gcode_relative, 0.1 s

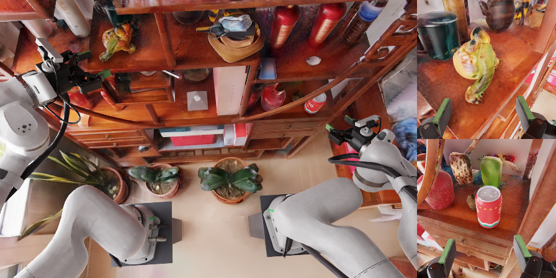R 338 -529 139, 83 30 -47, 34 -94 0, 83. L 451 304 464, 63 -70 -35, -74 -67 1, 90. Camera -38 1 1122, 32 -1 -95, -6 -100 -1

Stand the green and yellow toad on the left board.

T1 G91 G1 X0.0 Y0.0 Z0.0 A0.0 B0.0 C0.0 S82.5
T2 G91 G1 X0.0 Y0.0 Z-0.6 A0.0 B0.0 C0.0 S90.8
